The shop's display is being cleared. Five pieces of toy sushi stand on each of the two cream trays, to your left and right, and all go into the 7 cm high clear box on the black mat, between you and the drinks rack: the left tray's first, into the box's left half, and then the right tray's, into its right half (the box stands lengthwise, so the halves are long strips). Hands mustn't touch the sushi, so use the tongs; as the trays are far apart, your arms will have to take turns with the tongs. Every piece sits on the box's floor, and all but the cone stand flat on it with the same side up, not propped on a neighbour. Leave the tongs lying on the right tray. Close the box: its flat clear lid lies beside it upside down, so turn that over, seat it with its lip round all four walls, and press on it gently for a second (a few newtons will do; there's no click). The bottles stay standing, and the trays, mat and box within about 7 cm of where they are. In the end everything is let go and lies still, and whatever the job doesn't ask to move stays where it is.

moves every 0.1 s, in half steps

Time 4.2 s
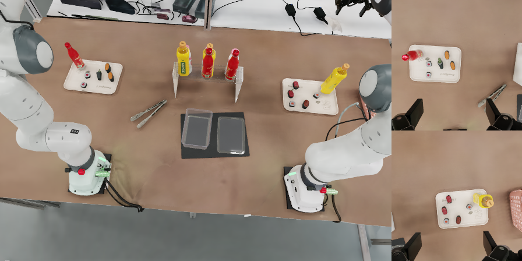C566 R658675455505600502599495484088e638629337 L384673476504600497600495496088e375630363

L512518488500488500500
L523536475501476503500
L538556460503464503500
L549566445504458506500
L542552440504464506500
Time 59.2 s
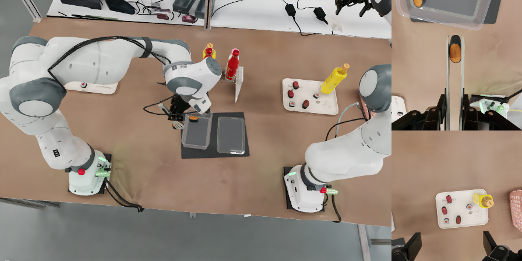C566 R658675455505600502599495484088e638629337 L476735369453588497507500400028e400630344

L582508486499530508490
L573510491499524508490
L564510498499520508490
L553508503499516508490
L543510507499512508490
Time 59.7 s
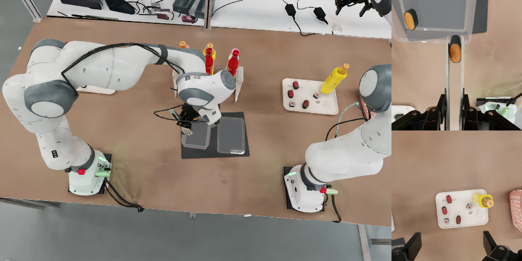C566 R658675455505600502599495484088e638629337 L486737365453588504493500400028e407633345

L536512508500510506490
L530514510500508506490
L530516510500508506490
L530516510500508506490
L533518509500508504490
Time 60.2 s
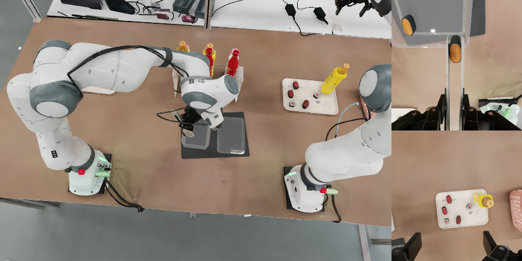C566 R658675455505600502599495484088e638629337 L488739364452588505490500400028e410634345

L530514510500506504490
L530512512500506504490e533522525
L526508515
L525506517
L523504518
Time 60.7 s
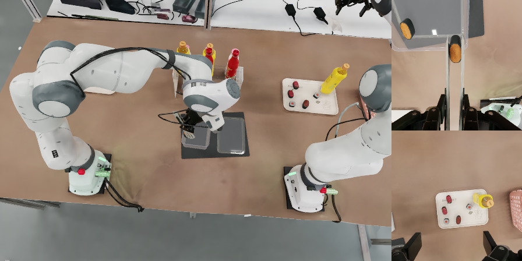C566 R658675455505600502599495484088e638629337 L489740363452587507487500401028e412635346

L522504520
L520504515
L516502509
L514498504
L506496500
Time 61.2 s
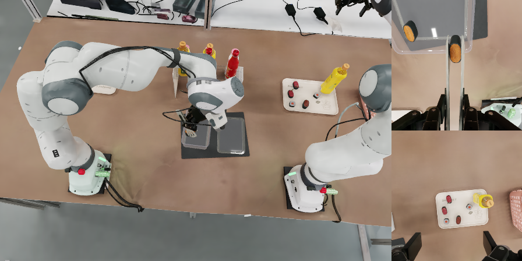C566 R658675455505600502599495484088e638629337 L491741365450586506487499401028e415638349

L503494499
L496494498
L496496498
L494496500
L494496500
L494496500
L494496500
L494498500
L494498500
L496516498
L497536497
L500556496
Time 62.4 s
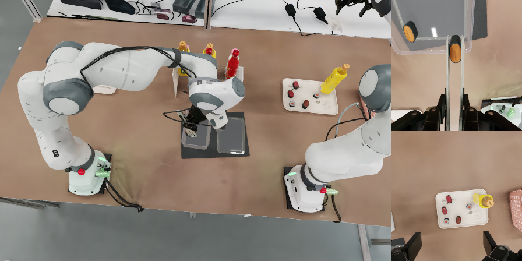C566 R658675455505600502599495484088e638629337 L491742365449586506487500401028e416638349

L504574495501498498490
L509582495
L513584495
L514580497
L513572499
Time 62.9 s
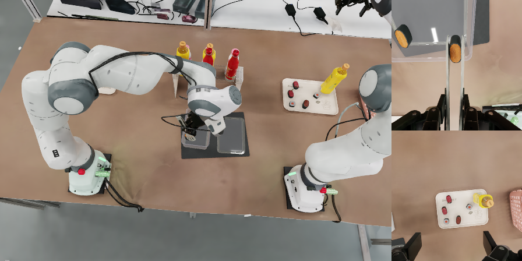C566 R658675455505600502599495484088e638629337 L491751364449586507487500401028e417639350

L513566499
L513560501
L513556501
L513554501
L512552498
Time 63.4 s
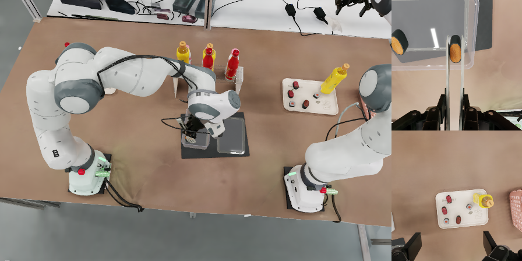C566 R658675455505600502599495484088e638629337 L491758364449586506487500401028e420642351

L512550498
L512542498
L512534498
L511528500
L513524501
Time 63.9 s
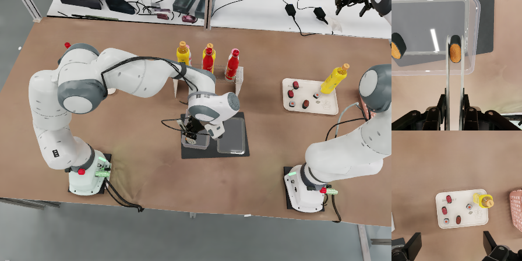C566 R658675455505600502599495484088e638629337 L491762364450586506487500401028e421643352

L509522499501498498514
L507516499501498498506
L505508498500500500506
hold
L502496501
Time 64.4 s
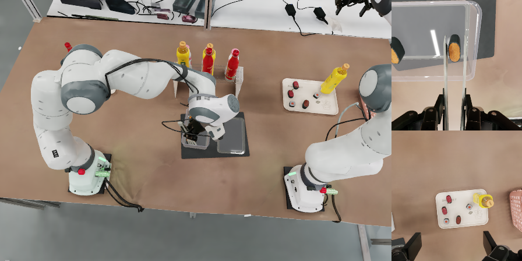C566 R658675455505600502599495484088e638629337 L492765364450587506488500401034e423644352

L502494501
L501494503
L501494503
L501494503
L502496501
L500472500
L498448499
L496416500
L493392497
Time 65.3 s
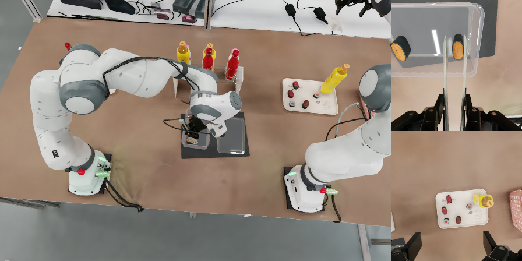C566 R658675455505600502599495484088e638629337 L493760365450587507489501401034e421643352

L484374496497500501500
L476370494496498500500
L452392502494492500500
L429416509491488501500
L418444516489486500500
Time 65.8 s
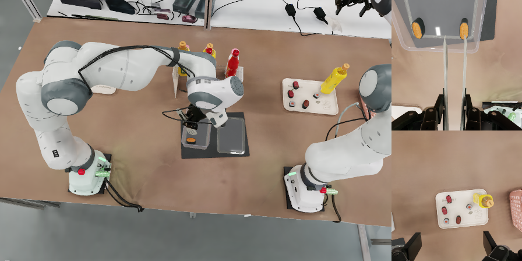C566 R658675455505600502599495484088e638629337 L490740368451587508493505400034e414637348

L401472524489482500500
L392490526489480500500
L385498526491480501500
L410502513492486499500
L415504512493486497500
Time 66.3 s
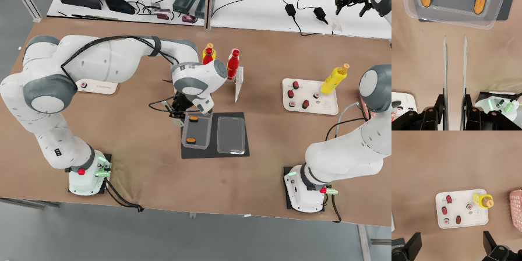C566 R658675455505600502599495484088e638629337 L475737376448585500505504400034e404632347

L415504512492484494500
L405504519492482492500
L421504513492486492500
L417504513492484492500
L415504512494482493500
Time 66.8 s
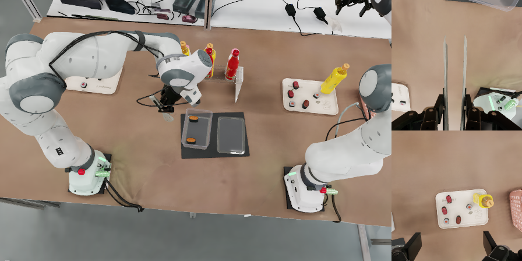C566 R658675455505600502599495484088e638629337 L463737382448585495515503401034e397629345

L406504517494480493500
L426504511492486492500
L424504512493484491500
L421504513493484491500
L411506517495480491500
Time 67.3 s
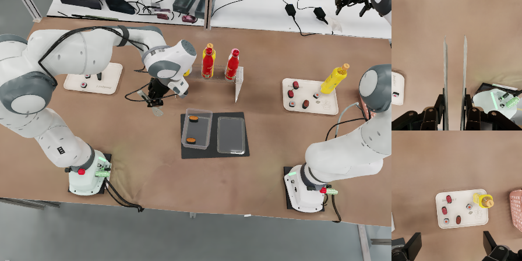C566 R658675455505600502599495484088e638629337 L450737388448585490525504403034e390627343

L430506508495486491500
L427506509495484491500
L424504510495484491500
L415506517495480491500
L431504510496486490500
